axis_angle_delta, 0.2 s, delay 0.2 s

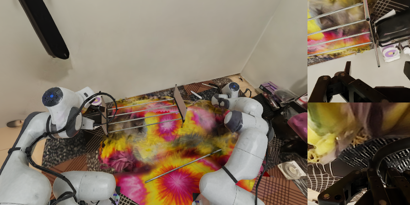R 828 -531 35, 48 -13 -87, 20 98 -3, 14. L 353 364 391, 48 1 -88, 0 100 1, 88. Camera -117 6 1064, 63 4 -77, 7 -100 0

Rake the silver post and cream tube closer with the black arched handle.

right position: -7.1 1.4 1.0; rotation: -0.22 0.46 -0.86 5.0; gripper: 0.0
